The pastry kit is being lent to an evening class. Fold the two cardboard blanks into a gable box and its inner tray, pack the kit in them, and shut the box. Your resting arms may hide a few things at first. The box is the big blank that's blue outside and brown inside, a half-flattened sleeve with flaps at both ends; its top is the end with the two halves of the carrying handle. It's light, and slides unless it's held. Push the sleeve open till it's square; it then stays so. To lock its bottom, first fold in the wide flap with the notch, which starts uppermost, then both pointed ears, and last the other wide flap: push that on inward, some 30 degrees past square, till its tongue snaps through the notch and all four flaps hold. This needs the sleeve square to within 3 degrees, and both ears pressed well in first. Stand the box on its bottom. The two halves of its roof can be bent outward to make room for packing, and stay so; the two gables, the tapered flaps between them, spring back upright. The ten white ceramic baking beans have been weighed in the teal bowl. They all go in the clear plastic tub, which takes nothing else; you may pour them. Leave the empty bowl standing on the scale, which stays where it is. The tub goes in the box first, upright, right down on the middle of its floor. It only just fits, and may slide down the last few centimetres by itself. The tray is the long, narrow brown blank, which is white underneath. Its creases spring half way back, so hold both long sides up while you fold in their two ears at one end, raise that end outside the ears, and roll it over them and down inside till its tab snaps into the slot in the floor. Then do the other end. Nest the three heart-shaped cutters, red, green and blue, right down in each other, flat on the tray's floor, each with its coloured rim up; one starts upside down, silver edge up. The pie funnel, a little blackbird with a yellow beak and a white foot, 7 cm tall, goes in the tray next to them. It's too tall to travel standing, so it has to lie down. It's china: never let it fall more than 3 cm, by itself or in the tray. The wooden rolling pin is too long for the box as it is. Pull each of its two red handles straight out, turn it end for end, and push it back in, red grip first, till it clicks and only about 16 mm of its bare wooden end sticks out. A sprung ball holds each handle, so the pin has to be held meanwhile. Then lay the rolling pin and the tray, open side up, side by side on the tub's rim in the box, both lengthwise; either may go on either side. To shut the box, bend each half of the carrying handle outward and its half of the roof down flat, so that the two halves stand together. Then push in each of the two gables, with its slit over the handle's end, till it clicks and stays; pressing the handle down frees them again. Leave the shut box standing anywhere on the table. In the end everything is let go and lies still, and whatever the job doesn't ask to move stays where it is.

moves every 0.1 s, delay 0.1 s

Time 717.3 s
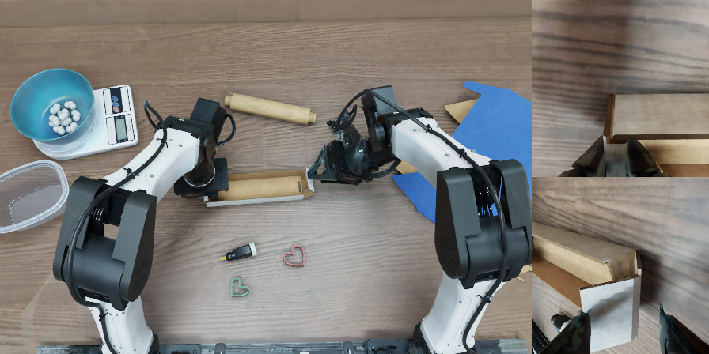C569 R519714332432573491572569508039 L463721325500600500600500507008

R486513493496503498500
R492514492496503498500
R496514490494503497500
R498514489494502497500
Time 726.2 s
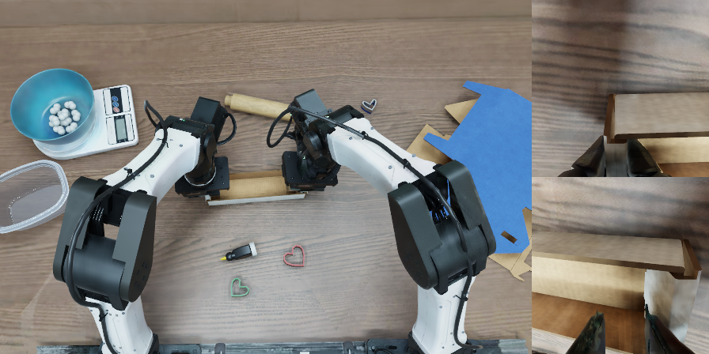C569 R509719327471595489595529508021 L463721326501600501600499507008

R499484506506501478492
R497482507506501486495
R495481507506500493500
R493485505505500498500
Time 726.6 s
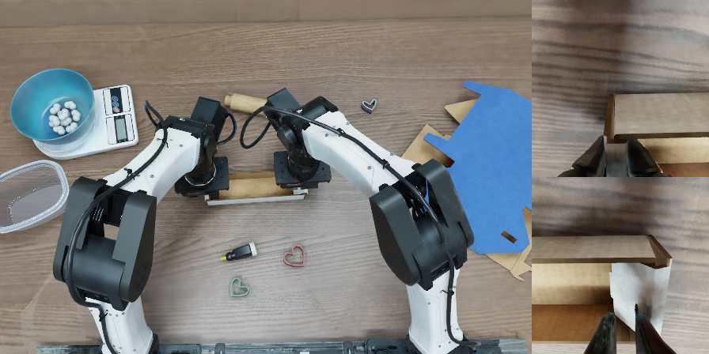C569 R512717328496600491600505508012 L463721326499600501600501506008

R486488502503499502500 L503501499
R482490499501499505500 L505501498499499497500
R480490498500498507500 L505501498499499497500
R481490497500498508500 L505501498499499497500
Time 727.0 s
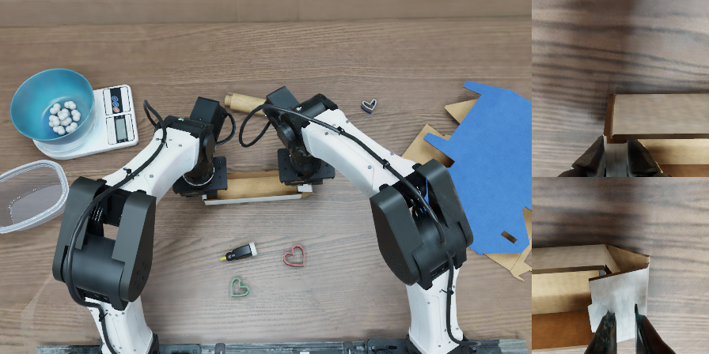C569 R515716330503600495600497507012 L462721326498600501600502506008

R483490497500498508500 L505501498499499497500
R487491496499498508510 L504501499
R490491496499498508510 L504501499
R492491496499498508517 L503501499
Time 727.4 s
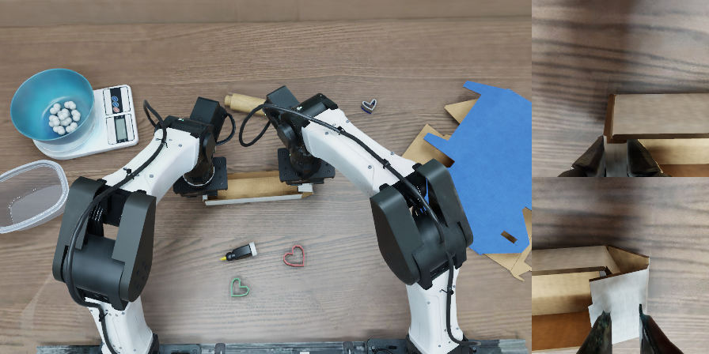C569 R516716330503600495600497506018 L462721326498600501600502507008

R493491494499497508512 L503501500
R490491493499497508516 L502500500
R488491492499496508511
R487490492499496508506
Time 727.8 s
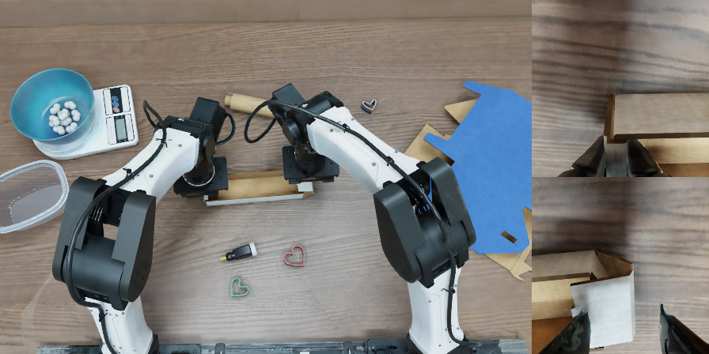C569 R518716331503600495600497505040 L463721326500600500600500508008

R486490492499496508500
R486491492499497508500
R486490492499497508500
R487490492500497507500
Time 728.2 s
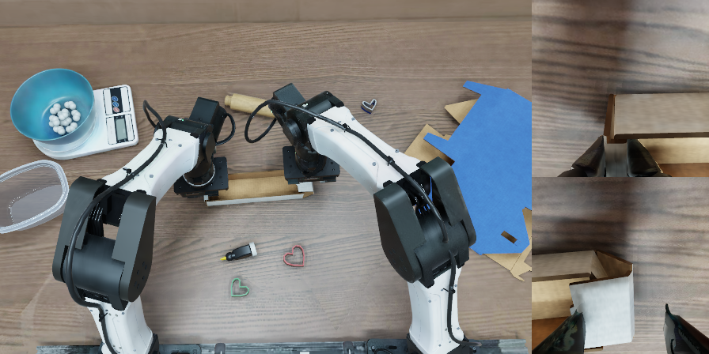C569 R518716331502600494600498506043 L463721326500600500600500508008

R488491495500497506500
R492493498501498504500
R494497499
R496499499
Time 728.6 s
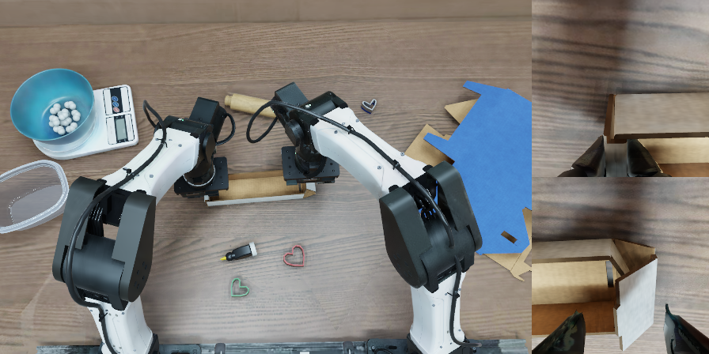C569 R516714330497600494600503507043 L463721326500600500600500508008

R498499499
hold
hold
hold
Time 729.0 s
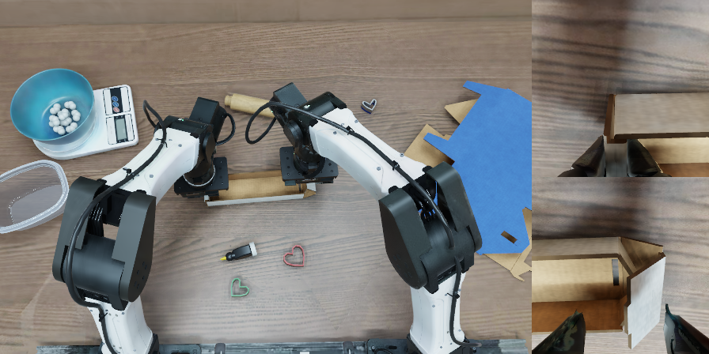C569 R515714329497600494600504508043 L463721326500600500600500508008

R505490502500500507500
R509480505499500515500
R512481505498500521500
R515488506498500525500
R513501500495499525500
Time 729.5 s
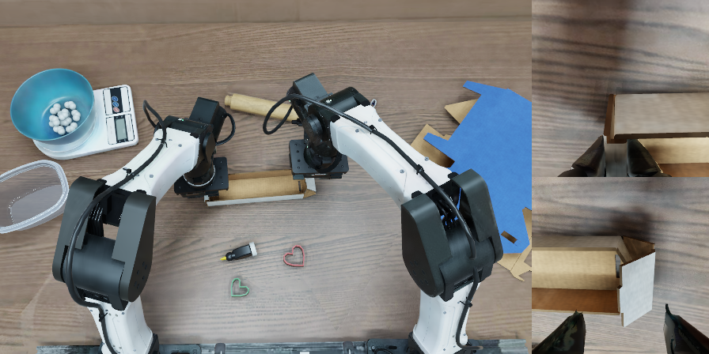C569 R517709331482598496598518508043 L463721326500600500600500508008

R510508495493498526500
R509511495493498527500
R510511496494498528500
R505506497496498521500
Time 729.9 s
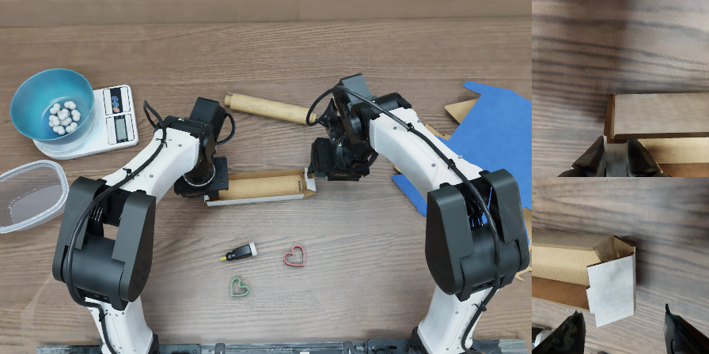C569 R522711331458590491590542505043 L463721326500600500600500508008

R503506497496498521495
R503508498497498521495
R505511498496499519500
R502514498496499515500
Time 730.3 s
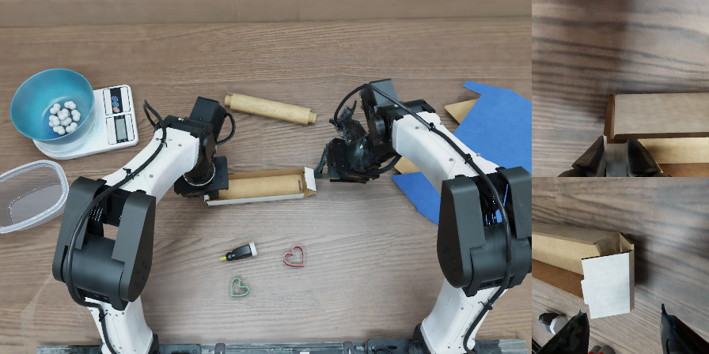C569 R523711331441580491580560506039 L463721326500600500600500508008

R496517498496499512500
R494518497496499510500
R496518498495500508500
R497519498495500508500
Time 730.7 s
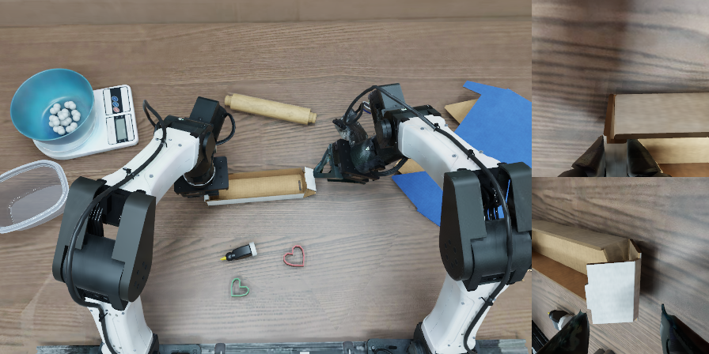C569 R522712332433573491573568509039 L463721326500600500600500508008

R498518498495501506500
R501516496494501504500
R502514497494501503500
R503514497494501502500
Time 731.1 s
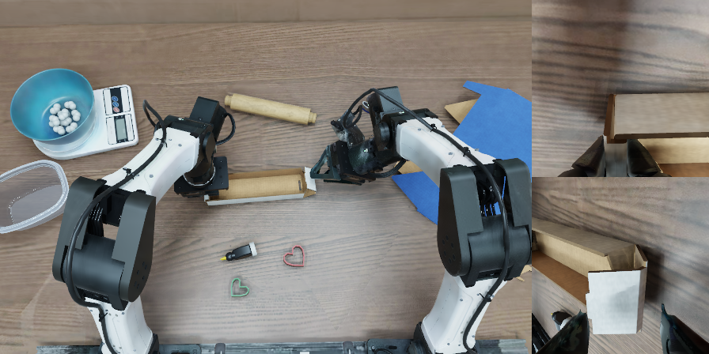C569 R520713332430571491570571510039 L463721326500600500600500508008

R503514497494501502500
R503514498494501502500
R503510499496501501500
R502504500
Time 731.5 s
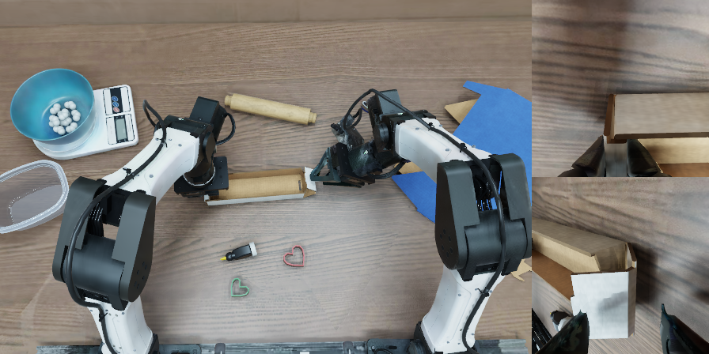C569 R521716331429569488569572507039 L463721326500600500600500508008

hold
hold
hold
R494502498499500501495
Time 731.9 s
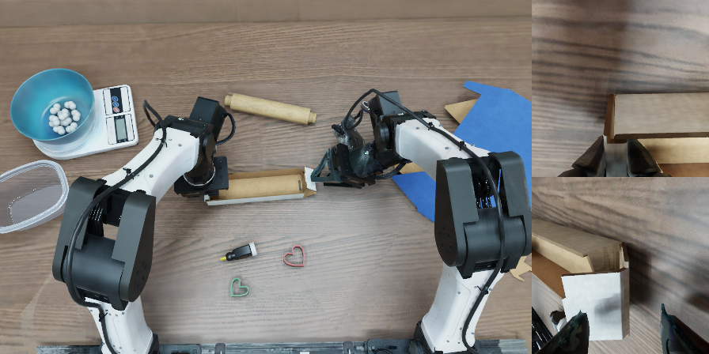C569 R521717331428569488569572506039 L463721326500600500600500508008

R487504496499499502495
R485503497499500502490
R485502498499501501492
R488502496
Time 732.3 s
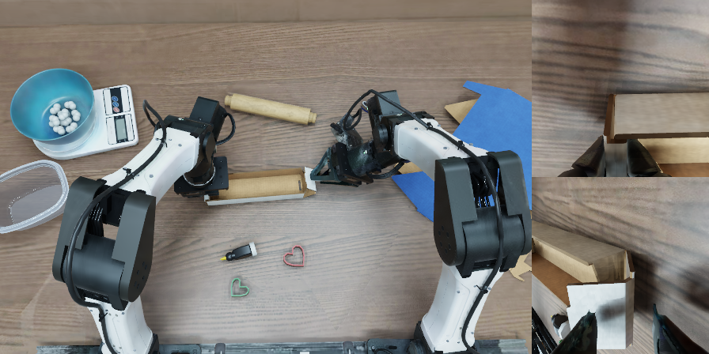C569 R520717332427568489567574507029 L463721326500600500600500508008

R491502495497501500500
R488500493498500500500
R483498493
R484498492
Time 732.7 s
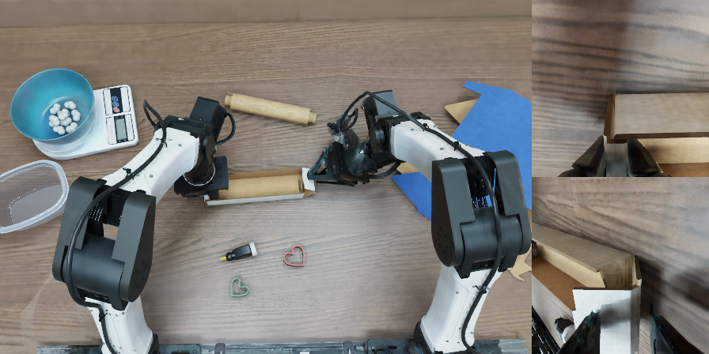C569 R518717332427567490567574507028 L463721326500600500600500508008

R485498493499499499500
R486498494
R487498495
R486497495
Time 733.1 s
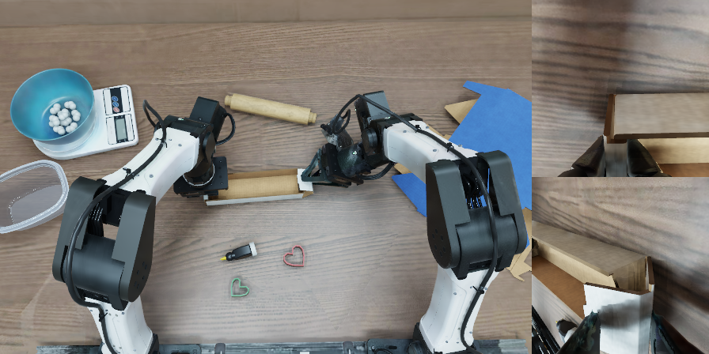C569 R515717332427568489567574507028 L462721326499600501600501508008

R486496496
R485495496500500499500
R487497496500500494500
R489499496500501489500
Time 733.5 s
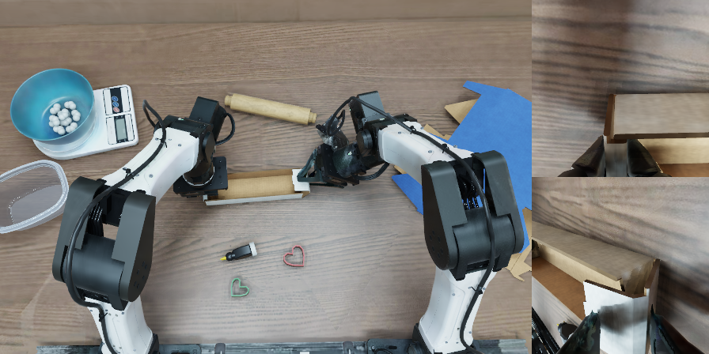C569 R513717331428568488568573506028 L462721326499600501600501508008

R491498498500501490500
R493495501501501493500
R495491504503501496500
R495491504503501498500
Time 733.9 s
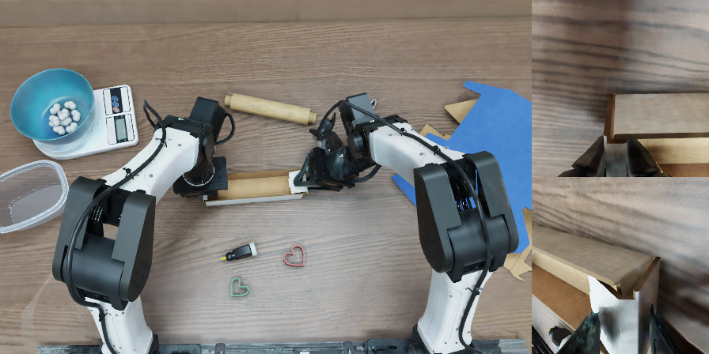C569 R512719330433573487573568505028 L462721326499600500600501508008

R495491504503501498500
R495491503503500498500
R495490503503500499500
R495490504503500500500
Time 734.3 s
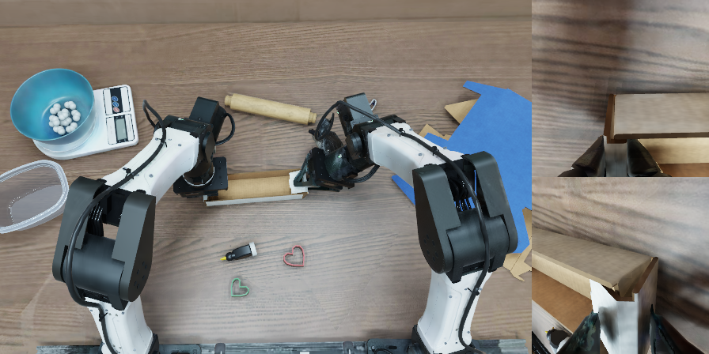C569 R512720330435575487575566504028 L462721326500600500600500508008

R495490503
R496492503
R497494502
R497495502
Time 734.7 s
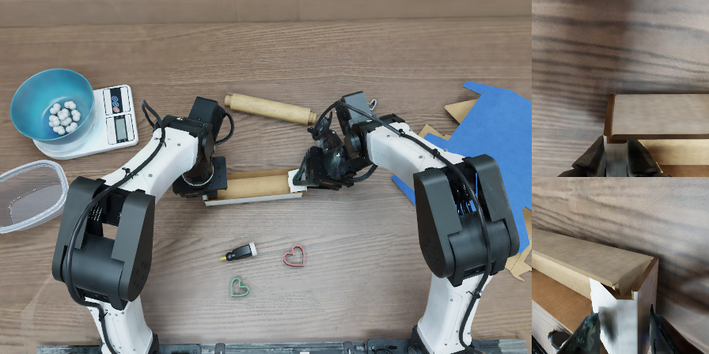C569 R511718330436576489576565505028 L462721326500600500600500508008

R497496502
R497497501
R498497501
R498498500
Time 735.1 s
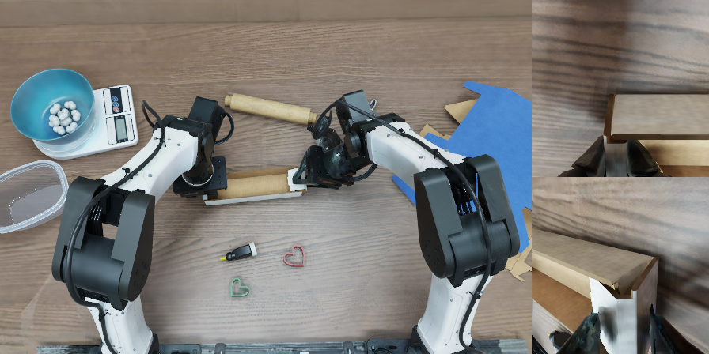C569 R511718330436576489576565505028 L462721326499600500600501509008

R498498500
R498498500
R498498500
R498499500
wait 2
R498500500501500493500
R497501500501500485500
R498503500502500477500
R500505501503500474500
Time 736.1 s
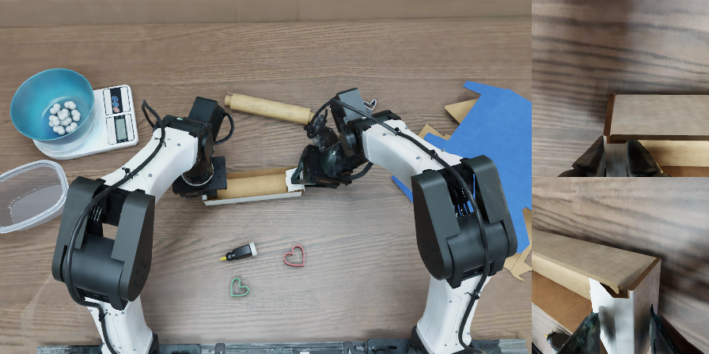C569 R510718330442580488580559506028 L462721326499600500600501508008

R503508502504501473495
R504510503504501472495
R506512503504502471494
R507515503503502471500
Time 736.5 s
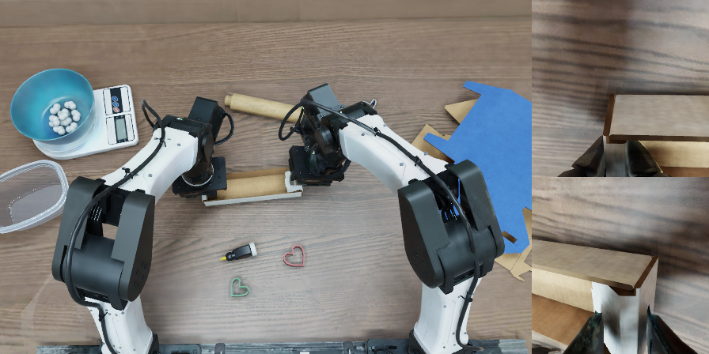C569 R510717330465593491593536510023 L462721326499600500600501508008

R509519503502502471494
R511521503502502470500
R510520503502502478500
R509520503501502485500
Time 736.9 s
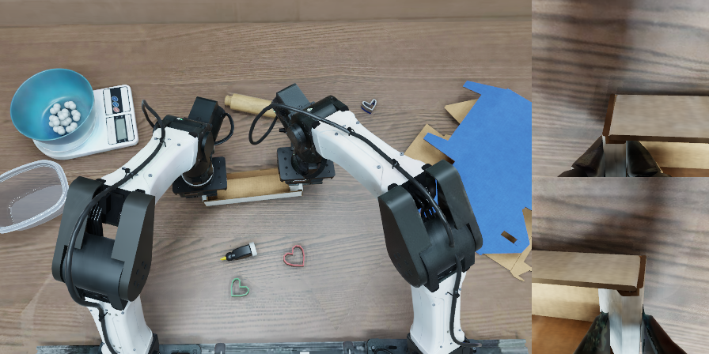C569 R511717330489599494599511511018 L462721326499600500600501508008

R510519502500502490500
R510518502499502491500
R510518501499501492500
R509518501499501492500
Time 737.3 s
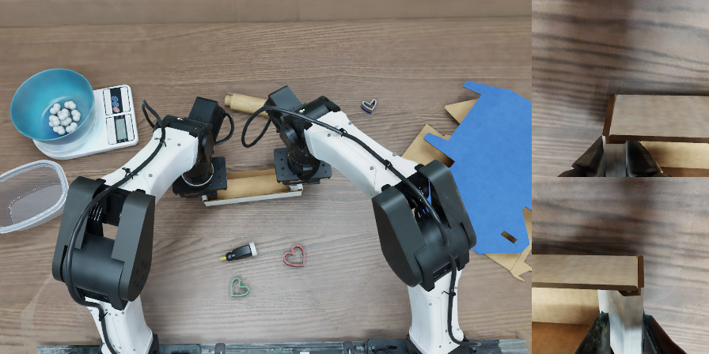C569 R511717330494600495599507510018 L462721326499600500600501509008

R509516501499501493500
R507510501500501495500
R505505502501501497495 L498500500
R504502502501500498495 L497500501
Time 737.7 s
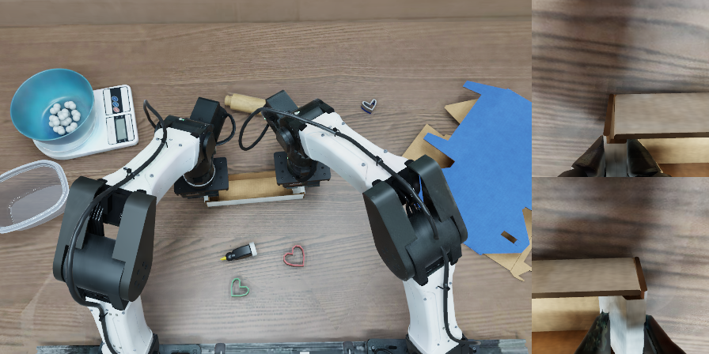C569 R513721330498600494599502510017 L463721325500600500600500508008

R503502501500500499492 L497500500
R502502500500500499493 L497500500
R501502500500500500495 L497500500
R500502499 L498500499
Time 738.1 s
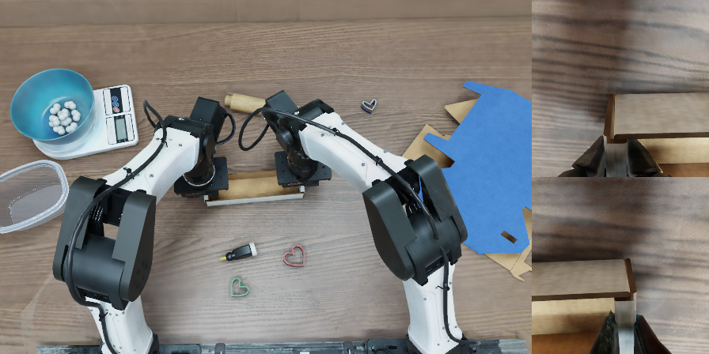C569 R514721331500600495600500510009 L463721326500600500600500508008

R500502499 L498500499
R501502499 L498500499
R500502499499500500505 L498500499
R501502499 L498500499
hold
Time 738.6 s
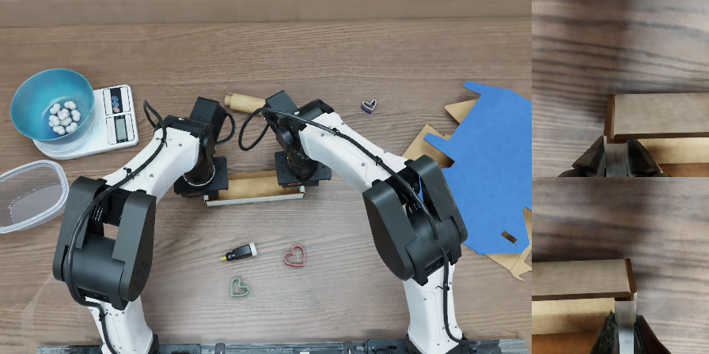C569 R514721331500600495599500510009 L463721326500600500600500508008

hold
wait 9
R501501499500501500519 L499500500500500501521
R500501499500501500519 L499500500500500501521
R502499498499500499511 L499500500500499501512
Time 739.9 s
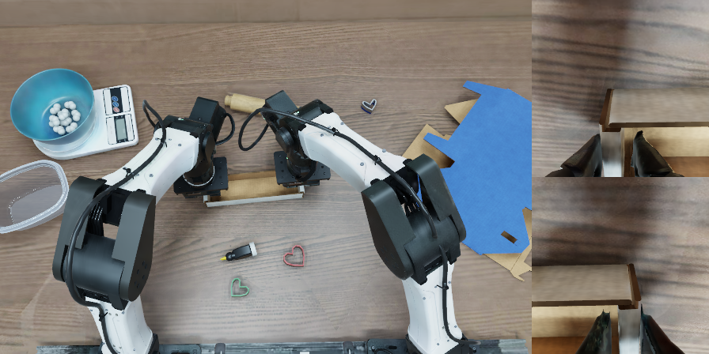C569 R513722331499600495600501510022 L463721326501600500600499507022

R503494499 L498500501
R503494499 L498500501
R502494501 L498500501
R501484504503500500500 L500491504502499501500
R500475507504500501500 L502482507503499500500
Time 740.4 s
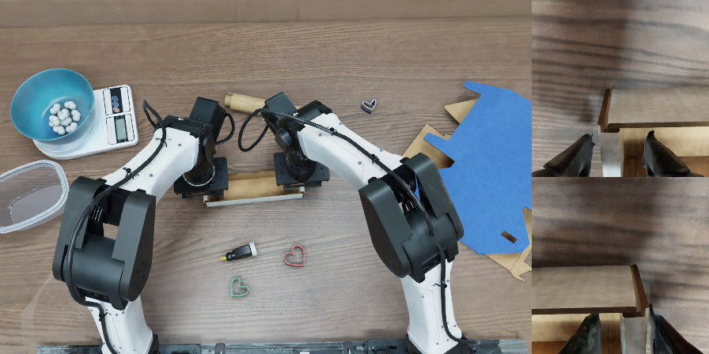C569 R513723330499600493600501510027 L463721326501600500600499507028

R502457512505502502500 L506462502503500500500
R503439516506503502500 L511442501504501499500
R509448528508507503506 L523450496507503499511
R517465538510511504506 L532468493508503498511
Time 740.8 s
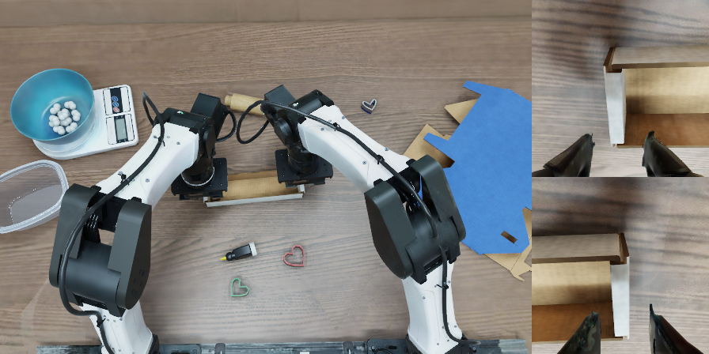C569 R514715330501599490600500509029 L464713322499600495600501505031

R526483539507514503500 L535487481504503499505
R523490529505511501500 L524496481
R521493529504511501506 L524497480501500500509
R522498530503512500506 L527496480501501500509
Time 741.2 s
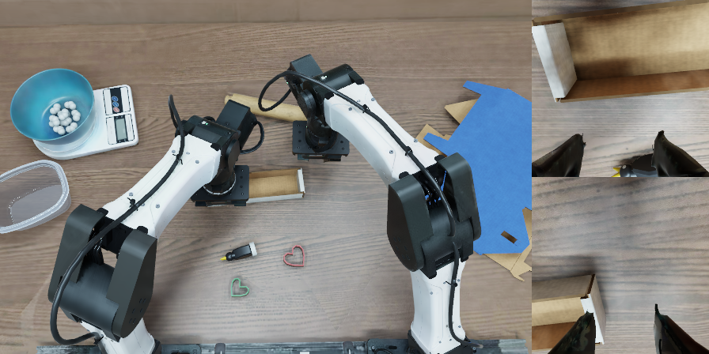C569 R521708340497600497600503496034 L474709316500600498600500499040

R527501535503514500500 L533495476501502500500
R523502527502511500500 L525495483
R523501526502511500506 L525494484503500499509
R523500528503512500506 L528493483503500499509
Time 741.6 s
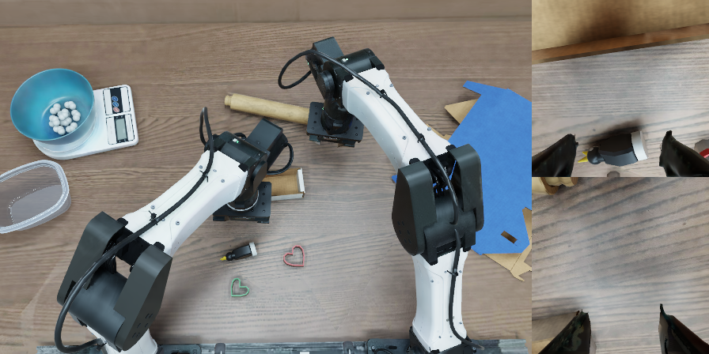C569 R528708349496600499599504484039 L483709309498600497600501494049

R527500534504514500500 L535492478503501499505
R523501527502512500500 L527492484503500498500
R523502527502512500506 L526493485503499499509
R524502529502513500506 L528495482502500499509
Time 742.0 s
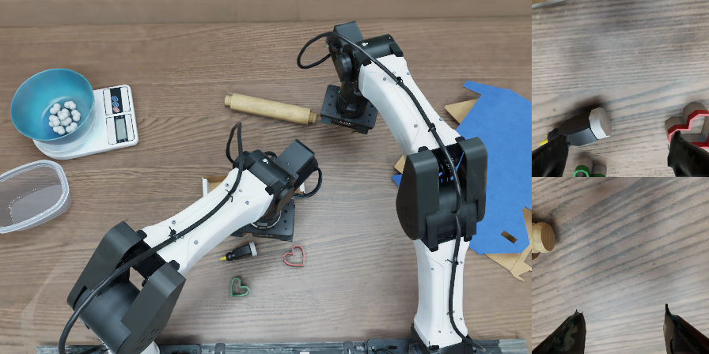C569 R535708358495600502596506472045 L493709302498600497599502490058

R528501533503515500500 L535496478502501499500
R524502526503512500500 L528496485
R525502527503512500506 L523505492502499498505
R524501528503512500506 L519512497502498498505
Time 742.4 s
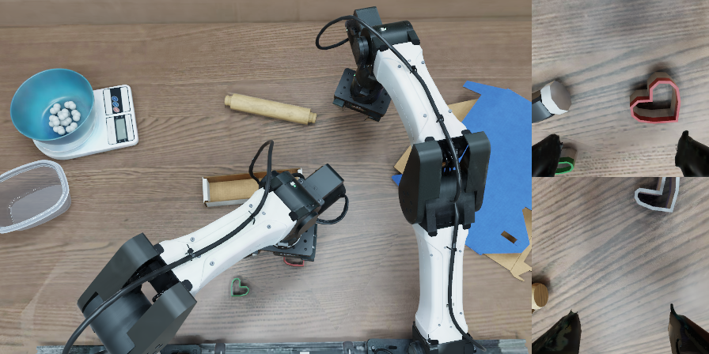C569 R542708366494600505591507460050 L501709294498600498599502486065

R525502530503513500500 L518518496
R524503526502512500500 L513519494
R518509519501509500500 L506515495
R511513514501507500500 L502509497
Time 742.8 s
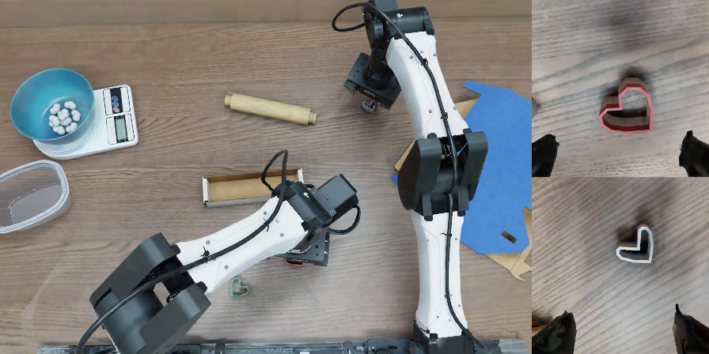C569 R549709375494600508586509450054 L506713293500600500599500486069

R507514509500505500500 L501506498
R506513507499504499500 L501505499
R507511506499503499500 L501505499
R508511507500503499500 L501505499
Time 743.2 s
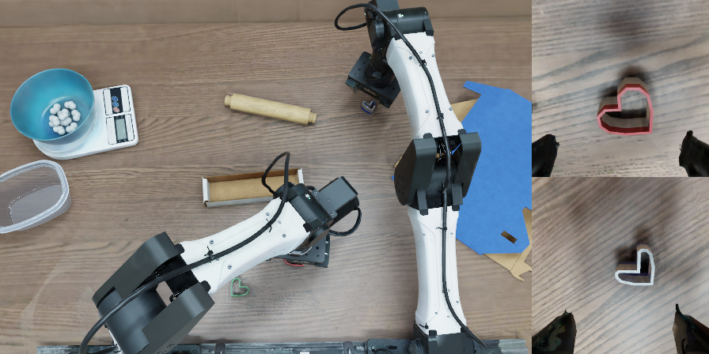C569 R550712377494600507584508447054 L506714293500600500599500487069

R508511506500503499500 L501504499
R509510506500504499500 L500503499
R508509505499503499500
R507507504
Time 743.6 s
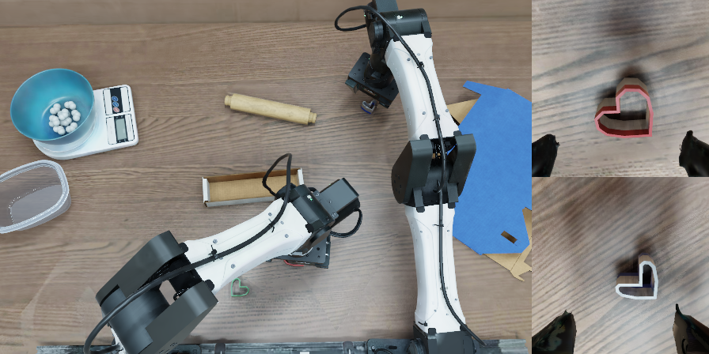C569 R550715378495600507583508445054 L507715293499600499599501488069

R507505504
R506503503
R506502503
R506503503
